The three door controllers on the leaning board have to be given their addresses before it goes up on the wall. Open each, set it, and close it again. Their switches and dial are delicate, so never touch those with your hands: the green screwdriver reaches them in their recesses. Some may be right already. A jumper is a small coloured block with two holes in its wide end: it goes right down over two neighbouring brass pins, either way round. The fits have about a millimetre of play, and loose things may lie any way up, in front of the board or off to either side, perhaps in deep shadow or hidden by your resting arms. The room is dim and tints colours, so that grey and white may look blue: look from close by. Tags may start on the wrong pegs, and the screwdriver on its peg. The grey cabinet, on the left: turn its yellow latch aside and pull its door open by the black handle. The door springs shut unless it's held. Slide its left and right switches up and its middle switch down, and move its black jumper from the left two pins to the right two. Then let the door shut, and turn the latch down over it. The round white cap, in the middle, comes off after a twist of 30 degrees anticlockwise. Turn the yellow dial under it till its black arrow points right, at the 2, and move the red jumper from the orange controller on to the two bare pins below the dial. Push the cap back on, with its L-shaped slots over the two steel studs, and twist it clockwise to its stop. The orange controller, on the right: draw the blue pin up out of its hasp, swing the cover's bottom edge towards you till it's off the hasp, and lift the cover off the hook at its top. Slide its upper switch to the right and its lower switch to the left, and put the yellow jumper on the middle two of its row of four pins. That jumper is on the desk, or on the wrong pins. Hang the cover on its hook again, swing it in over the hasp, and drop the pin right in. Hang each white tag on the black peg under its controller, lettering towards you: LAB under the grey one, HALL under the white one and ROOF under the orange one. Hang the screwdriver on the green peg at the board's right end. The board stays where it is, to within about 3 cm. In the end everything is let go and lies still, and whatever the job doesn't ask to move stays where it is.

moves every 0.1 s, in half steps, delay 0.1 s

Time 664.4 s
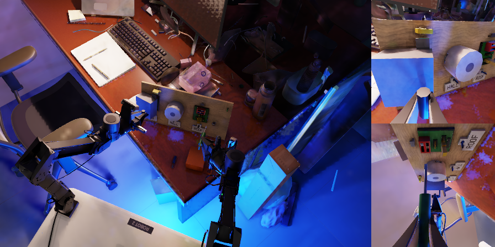C559 R515766392447521582490594469015 L455776429566529569575486435015

L452502504498520494490
L441504513497526493490
L453502511498520496490
L456506518498520494490
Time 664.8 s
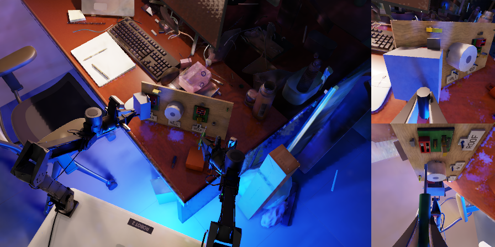C559 R515766392447521582490594469015 L445776431575526560565482426015

L449508527497528493490
L458508524498520494490
L465510530498518496490
L468510533498520494490
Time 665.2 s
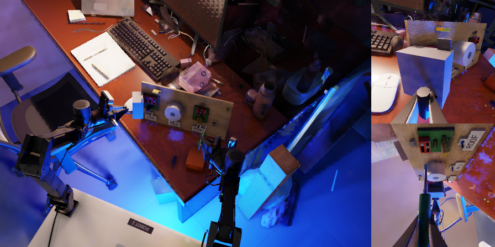C559 R515766392447521582490594469015 L439777435586523546551477417015

L462512539500518496490
L476510527500506500490
L482510525500506500490
L485510526499508498490
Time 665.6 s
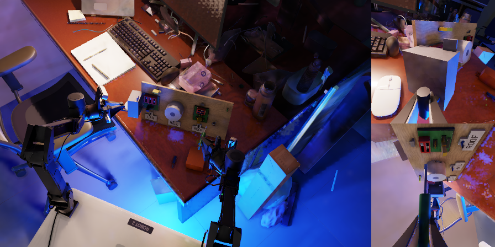C559 R515766392447521582490594469015 L434778440591520536540474412015

L484510530500506500490
L488510524500502500490
L491508521500502500490
L491508521500504500490
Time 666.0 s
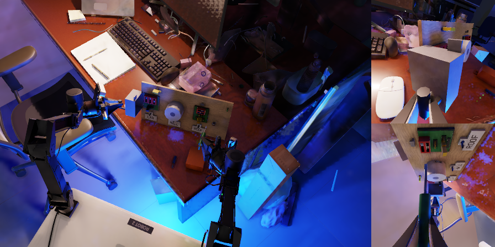C559 R515766392447521582490594469015 L432779443593518532536473411015

L491508521500504500490
L490508519500504500490
L493506516
L496504510501498502514
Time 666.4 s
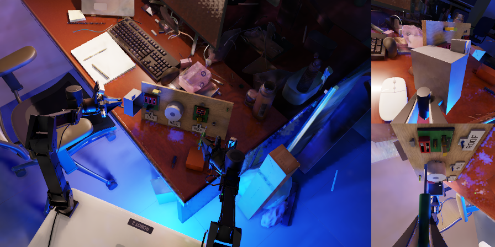C559 R515766392447521582490594469015 L431780446595517528532472409015

L497504508501496502506
L497504508
L496504506
L496504506
